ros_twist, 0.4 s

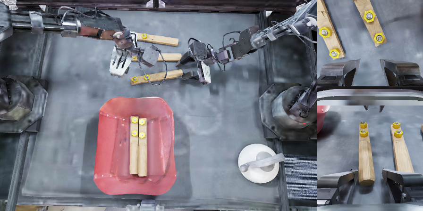R 145 -92 22, -11 84 -53, 99 12 -1, 40. L 132 97 64, -2 -1 -100, -97 25 2, 34. Camera -246 -27 831, 30 1 -95, 3 -100 0

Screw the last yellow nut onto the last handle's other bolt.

right_twist: {linear: {x: 0.000, y: 0.000, z: 0.000}, angular: {x: 0.00, y: 0.00, z: 0.00}}
right_gripper: {position: 0.039}
left_twist: {linear: {x: 0.000, y: -0.001, z: 0.001}, angular: {x: 0.01, y: 0.01, z: 0.02}}
left_gripper: {position: 0.034}
